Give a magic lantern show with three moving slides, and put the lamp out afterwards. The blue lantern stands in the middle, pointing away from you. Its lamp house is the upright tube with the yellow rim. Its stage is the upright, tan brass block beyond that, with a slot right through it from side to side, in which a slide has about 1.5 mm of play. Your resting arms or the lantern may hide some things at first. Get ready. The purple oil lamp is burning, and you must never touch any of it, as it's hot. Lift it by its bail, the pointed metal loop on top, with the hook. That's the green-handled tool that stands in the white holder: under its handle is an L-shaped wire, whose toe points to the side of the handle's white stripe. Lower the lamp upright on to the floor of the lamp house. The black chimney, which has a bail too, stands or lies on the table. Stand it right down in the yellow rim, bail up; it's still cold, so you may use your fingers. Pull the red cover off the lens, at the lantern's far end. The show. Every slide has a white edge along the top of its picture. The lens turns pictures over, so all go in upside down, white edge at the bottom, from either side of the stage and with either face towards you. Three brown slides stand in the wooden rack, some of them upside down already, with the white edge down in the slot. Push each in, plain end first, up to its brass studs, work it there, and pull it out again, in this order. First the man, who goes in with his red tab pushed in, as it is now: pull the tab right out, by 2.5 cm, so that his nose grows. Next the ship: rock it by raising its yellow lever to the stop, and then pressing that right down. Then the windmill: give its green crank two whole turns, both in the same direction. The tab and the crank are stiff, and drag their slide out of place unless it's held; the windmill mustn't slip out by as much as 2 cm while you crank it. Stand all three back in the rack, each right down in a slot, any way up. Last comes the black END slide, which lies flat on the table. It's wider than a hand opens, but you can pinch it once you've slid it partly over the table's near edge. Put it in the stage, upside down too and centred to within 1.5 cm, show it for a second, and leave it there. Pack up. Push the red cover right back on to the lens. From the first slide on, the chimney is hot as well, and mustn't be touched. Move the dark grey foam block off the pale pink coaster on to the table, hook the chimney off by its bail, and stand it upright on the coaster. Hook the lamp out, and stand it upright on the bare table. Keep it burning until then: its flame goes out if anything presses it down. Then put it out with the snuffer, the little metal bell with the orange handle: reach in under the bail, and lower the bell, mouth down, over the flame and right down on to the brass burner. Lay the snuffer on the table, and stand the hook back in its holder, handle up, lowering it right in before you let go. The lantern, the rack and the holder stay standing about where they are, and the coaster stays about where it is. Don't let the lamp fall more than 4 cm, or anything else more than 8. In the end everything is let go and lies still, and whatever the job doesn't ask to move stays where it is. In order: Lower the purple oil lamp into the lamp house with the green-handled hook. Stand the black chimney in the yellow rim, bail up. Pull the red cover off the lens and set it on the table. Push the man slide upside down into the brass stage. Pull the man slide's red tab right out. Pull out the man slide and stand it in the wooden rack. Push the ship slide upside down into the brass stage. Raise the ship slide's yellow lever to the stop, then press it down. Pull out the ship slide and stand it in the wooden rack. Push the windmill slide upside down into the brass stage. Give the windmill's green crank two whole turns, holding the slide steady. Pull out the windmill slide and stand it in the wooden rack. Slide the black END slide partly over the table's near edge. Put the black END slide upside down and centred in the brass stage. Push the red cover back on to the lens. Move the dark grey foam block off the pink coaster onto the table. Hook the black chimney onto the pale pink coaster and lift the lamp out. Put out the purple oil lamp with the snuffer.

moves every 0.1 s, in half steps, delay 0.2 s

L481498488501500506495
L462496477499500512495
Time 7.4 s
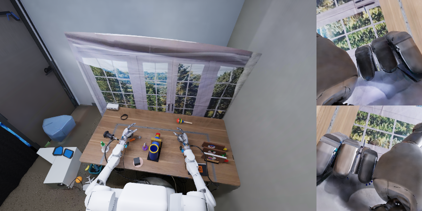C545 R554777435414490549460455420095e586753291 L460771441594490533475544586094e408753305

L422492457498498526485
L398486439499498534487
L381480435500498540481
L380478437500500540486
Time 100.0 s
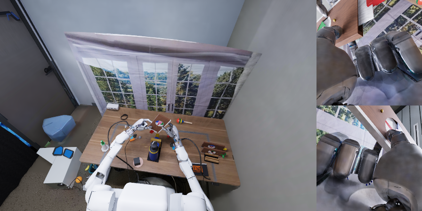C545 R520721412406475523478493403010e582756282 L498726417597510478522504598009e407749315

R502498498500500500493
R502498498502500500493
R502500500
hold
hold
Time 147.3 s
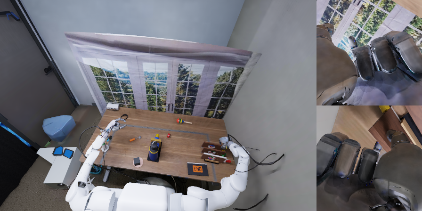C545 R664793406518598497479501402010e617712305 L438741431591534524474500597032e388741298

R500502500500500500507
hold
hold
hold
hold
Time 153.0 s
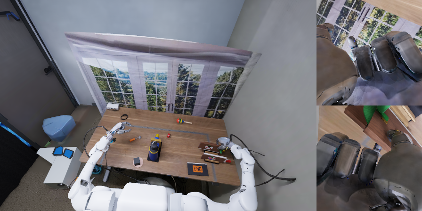C545 R645777397497600498476497403010e621712283 L451754427589545512488498599032e391742302

R373478516499498506493 L602580472500528520500
R372492504499498506493 L596574475500526518500
R369498500501496506493e487534485 L590568476499524516500
R373512492e485538485 L565546484499518512500
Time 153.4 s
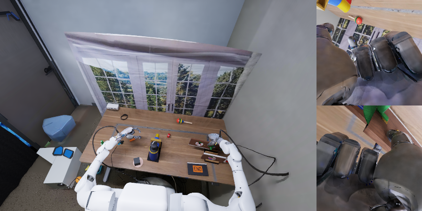C545 R622771402494600497476496403010e620716279 L471771421581558495508499600032e397744309

R373518490500498504493 L543528490499512508500
R372530488502498504493 L520510498
R372538486503496506493 L510502499
R374546490503496506493
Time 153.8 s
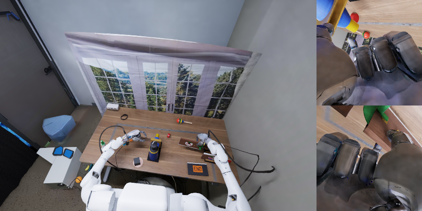C545 R598773402492600498476496403010e617722277 L482780418575564486518500598032e401745315

R379550495502496504493
R390548502504496504493
R400546505504496504493
R430534504
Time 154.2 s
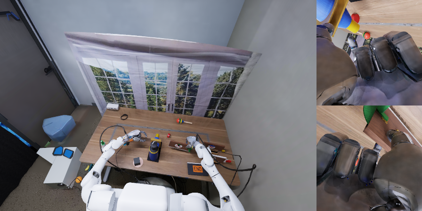C545 R575782401489599501477498403010e613730277 L482780417575564485519500598032e402745315

R452522504502496502493
R480508506
R494502503
hold
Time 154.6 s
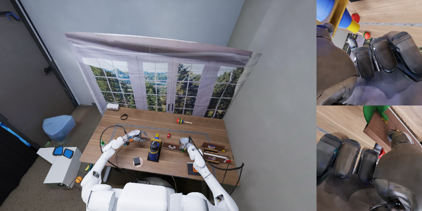C545 R563788402488599502480500402010e609736280 L483780417575564485519500598032e402745315

hold
R494498501
R488498499502502502493
R484500497
R484502497
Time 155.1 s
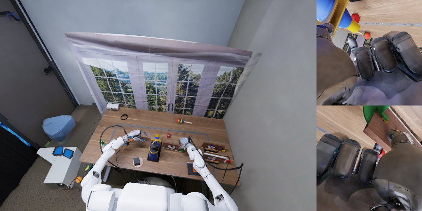C545 R562788402488599503479500402010e609736280 L483780417575564485519500598032e402745316

R484502499
R484500501
R484502503
R486506503
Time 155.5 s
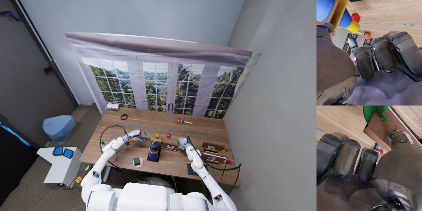C545 R560788402487599503479501402010e608738280 L483780417575564485519500598032e402745316

R488506501
R488510499500502500493
R488512499
R490510497
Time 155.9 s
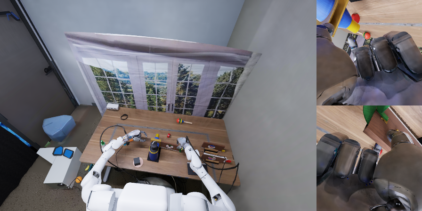C545 R558789403487599504478501402010e606739282 L483780417575564485519500598032e402745316

R490500501500502498493
R488496501
R488494501
R490494503498500498493
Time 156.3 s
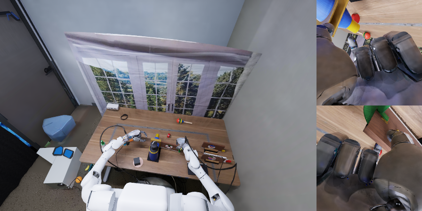C545 R556789403488599504477501403010e605740282 L483780417575564485519500598032e402745316

R490490503498500496493
R488490503
R488490503500500496493
R486490503499500494493
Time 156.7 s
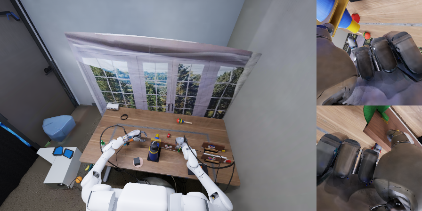C545 R555788403490599503477500403010e605740285 L483780417575564485519500598032e402745316

R484488503
R486490501500500496493
R486488503499500494493
R484488503499500494493
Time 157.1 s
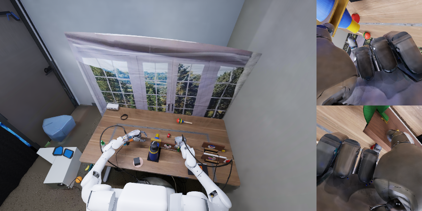C545 R553787404494600502477501403010e604741287 L483780417575564485519500598032e402745316

R490492501
R494498501
hold
hold
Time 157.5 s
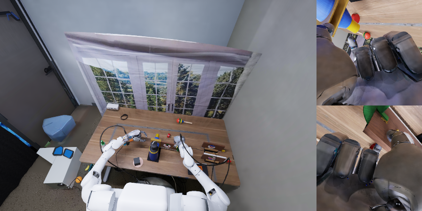C545 R551785404497600502477501403010e603741290 L483780417575564485519500598032e402745316

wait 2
R494498501500498500493
R488496503
R486496503502498500493
R484498503
R484500501
R486500501
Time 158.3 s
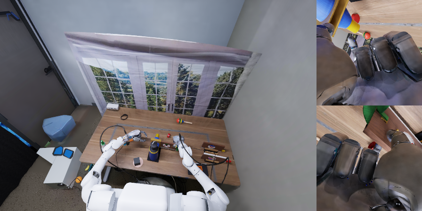C545 R549785404497600502478502403010e602742291 L483780417575564485519500598032e402745316

R486500501
R484500503
R486500503
R488500501
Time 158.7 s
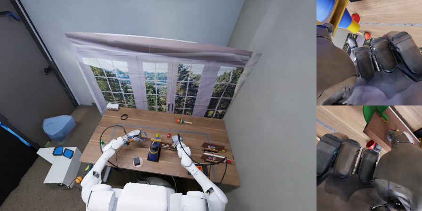C545 R546785405497600503478502403010e601743292 L483780417575564485519500598032e402745316

R488500501
R488500501
R486500503
R484500503500498498493
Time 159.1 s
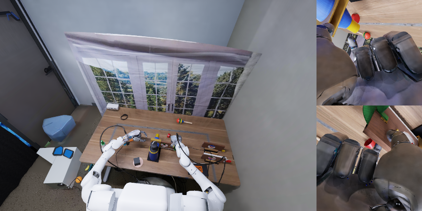C545 R544785405497600503478502403010e599744293 L483780417575564485519500598032e402745316

R488500501
R488502501
R486502501
R486502501
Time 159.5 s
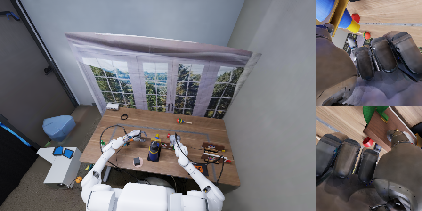C545 R542784406498600503478503402010e598744295 L483780417575564485519500598032e402745316

R486502501
R486502501
R488502501
R488502501
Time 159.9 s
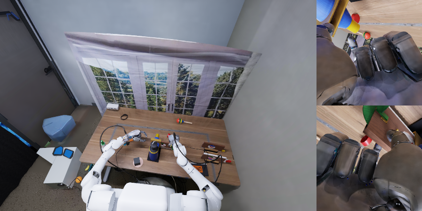C545 R539785407498600503479503402010e596745296 L483780417575564485519500598032e402745316

R486502501
R486502501
R486502501
R486502501
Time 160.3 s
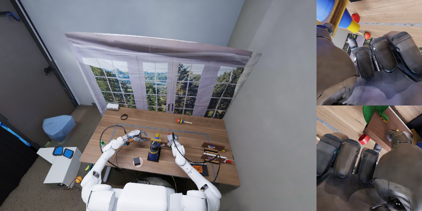C545 R536785407498600503479503402010e594746298 L483780417575564485519500598032e402745316

R488502501
R488500501
R486500501
R488502501
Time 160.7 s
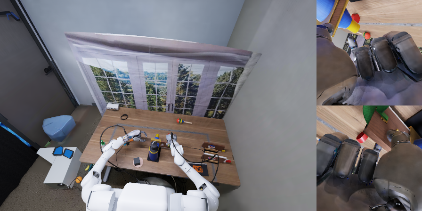C545 R534785408498600503479502402010e593747299 L483780417575564485519500598032e402745316

R486502501
R486502501
R488502501
R488502501
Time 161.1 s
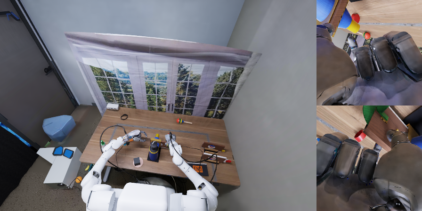C545 R531785408498600503479502402010e591747300 L483780417575564485519500598032e402745316

R486502501
R488502501
R488502501
R486502501
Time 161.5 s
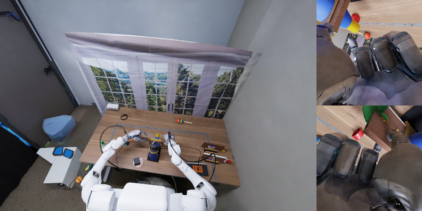C545 R529785409498600503479503402010e589748302 L483780417575564485519500598032e402745316

R486502501
R488502501
R486502501
R488502501
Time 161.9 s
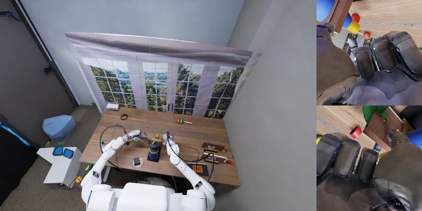C545 R526785409498600503479502402010e587749303 L483780417575564485519500598032e402745316

R488502501
R488500501498502502493
R488502501
R494500501
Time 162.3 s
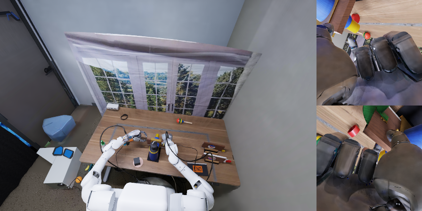C545 R524785409497600503478502402010e585749304 L483780417575564485519500598032e402745316

R500500500
hold
hold
hold
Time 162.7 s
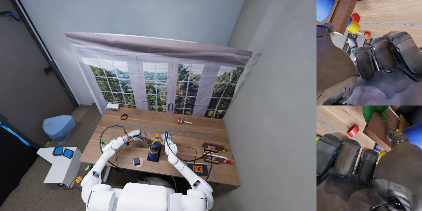C545 R524785410497600502477502403010e585749305 L483780417575564485519500598032e402745316

hold
R500500500500500500514
R500500500500500500510
R500500500500500500506
hold
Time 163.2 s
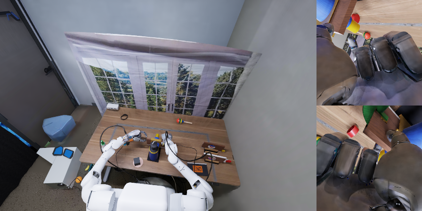C545 R524785410497600502478502403013e585749305 L483780417575564485519500598032e402745316

hold
hold
R500502498500500500518
R500502498500500500518
R500502500500500500510
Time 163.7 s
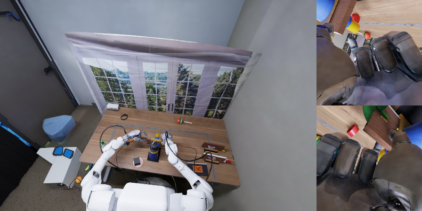C545 R523785410497600502478502403020e585749305 L483780417575564485519500598032e402745316

hold
hold
hold
hold
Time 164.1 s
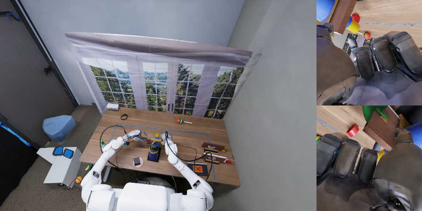C545 R523785410497600503478502403032e585749305 L483780417575564485519500598032e402745316

R500482498
R502466498
R511448505495500511500
R521444506490500523500
R535450511485500534500
R541462510482500542500e539478492
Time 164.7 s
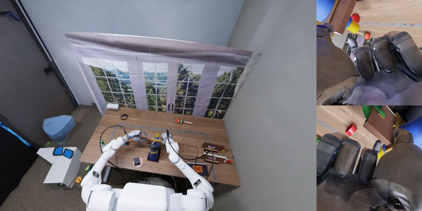C545 R523779408491600498479496402032e586748306 L483780417575564485519500598032e402745316

R549472510478504542500e535480491
R553476507476504540500
R548482502473504539500
R550488499471508539500
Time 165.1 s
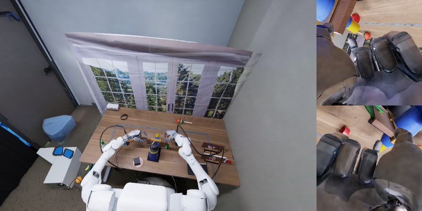C545 R529773408463591483485475404032e592744305 L483780417575564485519500598032e402745316

R546492494469508539500
R545498490467508537500e522480502
R543504488467512535500e528476503
R547508490467514531500
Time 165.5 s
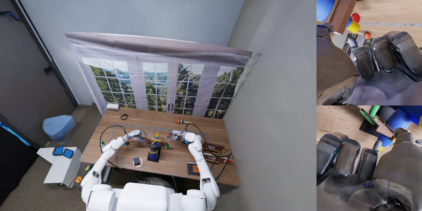C545 R536771406439571466493452413032e594743305 L483780417575564485519500598032e402745316

R541512484465514531500
R539514484463514532500
R533516483463518530500e520480502
R529520483462520528500e526478498
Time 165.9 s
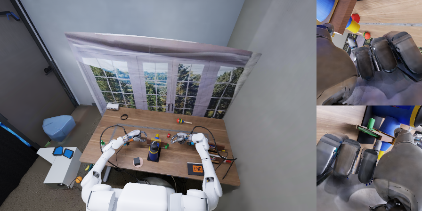C545 R544773403421545457500431428032e597740305 L483780417575564485519500598032e402745316

R528530481462520524500
R520532480460522524500
R514530481462526524500
R510530483464528523500e510500481
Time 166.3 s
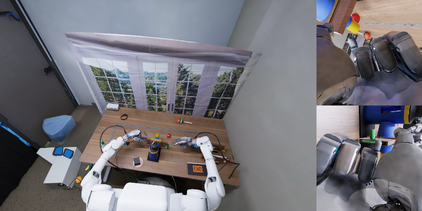C545 R549776399409517461507415448032e600738304 L483780417575564485519500598032e402745316

R505532486466530523500e510502475
R506540483463530517500
R495538486466532519500
R489530493470534519500
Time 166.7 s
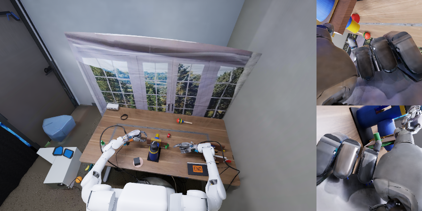C545 R551782396402493479513406469032e600740300 L483780417575564485519500598032e402745316

R484528496474536521500
R482528498476540518500
R476528502476542518500
R474524506478542520500e421552453
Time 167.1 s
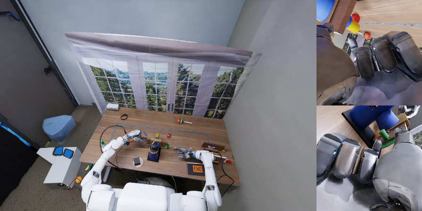C545 R548789395403478507520403486032e593748293 L483780417575564485519500598032e402745316

R473518509484542520500e412546456
R473522509483542516500
R478516506489530513500
R491506507495520509500
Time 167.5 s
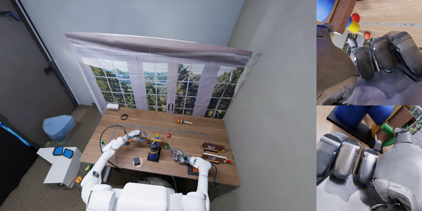C545 R541795397413470539529405493032e577758285 L483780417575564485519500598032e402745316

R502502504496510502500
Re501500492
R502496502e511498493
hold
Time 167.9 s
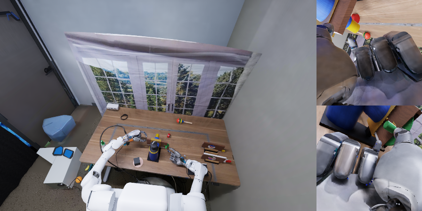C545 R538797398420468550534406494032e565761282 L483780417575564485519500598032e402745316

hold
hold
hold
hold
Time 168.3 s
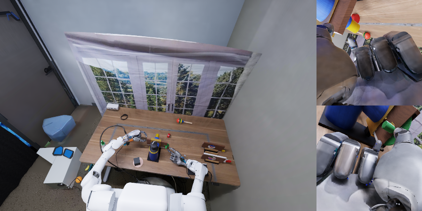C545 R539796398420468550533406494032e566761282 L483780417575564485519500598032e402745316

R488496505 L512512499
R479494512 L524520496
R473488515 L528522493
R479488514e506500499 L522516496
R485490511e516498495 L516514499
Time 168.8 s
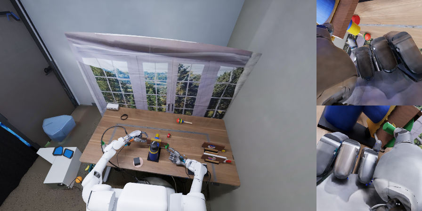C545 R536796399420468551533406494032e565761282 L485782417575565485519500598032e403746316

R491498507 L514512499
R488500505 L512512499
R489496507 L512510497
R487492509e518498494 L512508497
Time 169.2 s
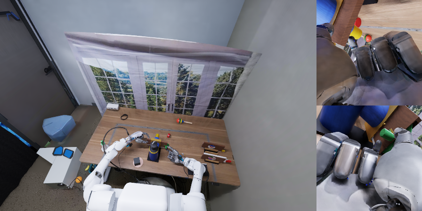C545 R534795401420468550533406494032e566761283 L488785416575565485519500598032e405747316

R487492507e525496492 L510510497
R494504501500500498466 L506508499500500500467
R494506497500500500466 L502504500500500500467
R500502500500500500489 L502500500502500500493
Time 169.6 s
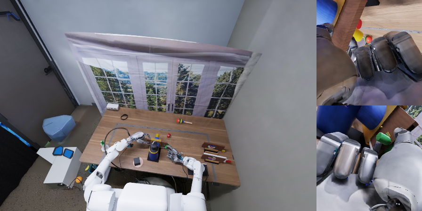C545 R532793402420468550534406493023e568761283 L490787416575564485519500598021e406748316

R500500500500500500489 L500498500500500500493
R500500500500500500489 L500498500500500500493
hold
hold
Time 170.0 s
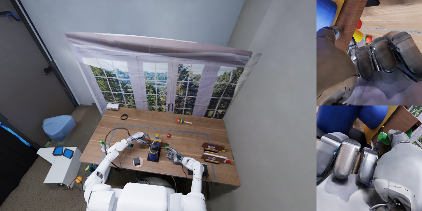C545 R531794402420468551534406493014e568761282 L491787416575565485519500598009e407748316

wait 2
R490486503
R480472504
R476466504
R470464505e510498495
R461466508505498506490e522496494
